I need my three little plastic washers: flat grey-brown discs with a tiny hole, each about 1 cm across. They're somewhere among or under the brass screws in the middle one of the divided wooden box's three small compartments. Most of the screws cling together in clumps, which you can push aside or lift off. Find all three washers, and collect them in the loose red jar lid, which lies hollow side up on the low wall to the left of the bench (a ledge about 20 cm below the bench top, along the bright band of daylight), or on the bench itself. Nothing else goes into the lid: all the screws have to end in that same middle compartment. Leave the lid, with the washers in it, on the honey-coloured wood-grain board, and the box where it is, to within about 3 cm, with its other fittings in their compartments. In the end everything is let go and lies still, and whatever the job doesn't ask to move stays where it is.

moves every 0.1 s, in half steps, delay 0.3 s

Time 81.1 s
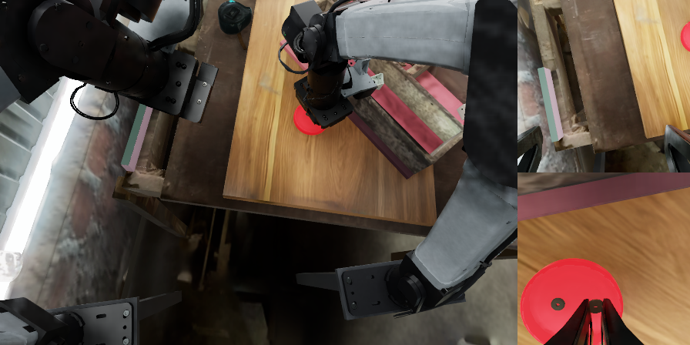C570 R540636326520598505548495413010 L476590312513589543594502467091

R492494512
R492490512507500502500
R492488515507500502500
R494488514507500502500
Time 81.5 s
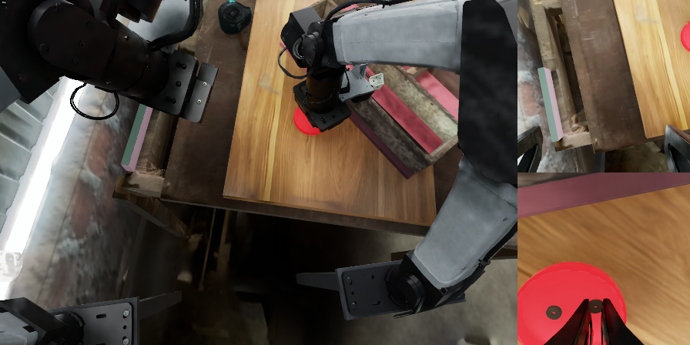C570 R540639326519598506548495413010 L476590312513589543594502467091

R494488514
R494488511
R495488510
R495488510
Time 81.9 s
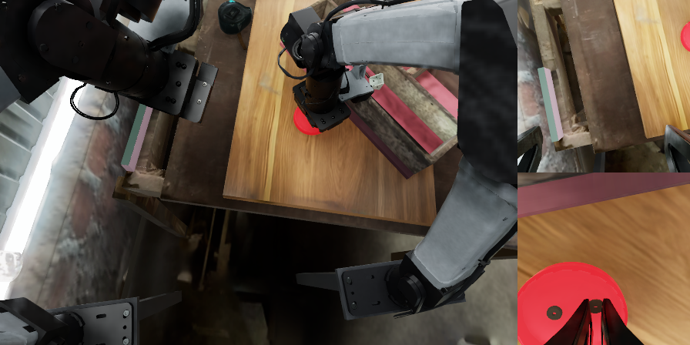C570 R540639326519598506548496412010 L476590312513589543594502467091

R495490510
R495490510
R495490510
R497490508
R497490508
R497492505
R498494504
hold
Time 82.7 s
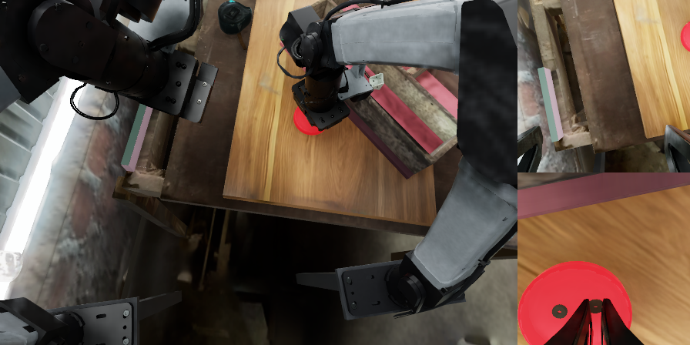C570 R539639327519598507548497412010 L476590312513589543594502467091

hold
hold
hold
R500500500500500500510
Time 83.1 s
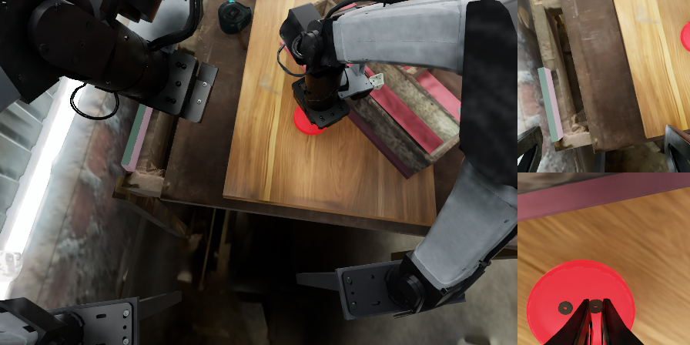C570 R539638327519598508548498412010 L476590312513589543594502467091

R500500500500500500510
R500500500500500500507
hold
hold
hold
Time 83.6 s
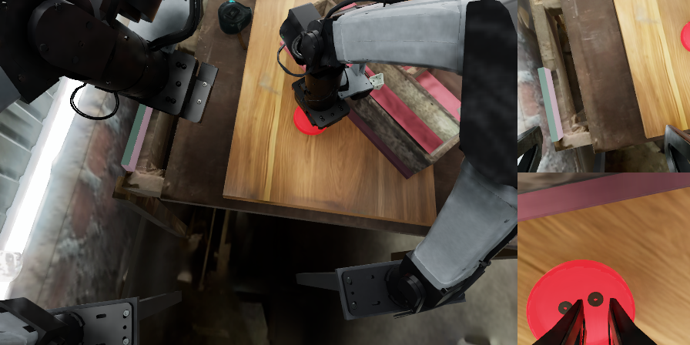C570 R539638327519598508548498412019 L476590312513589543594502467091

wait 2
R500472500
R500446500
R505410506
R509390510
R526404523500504500500
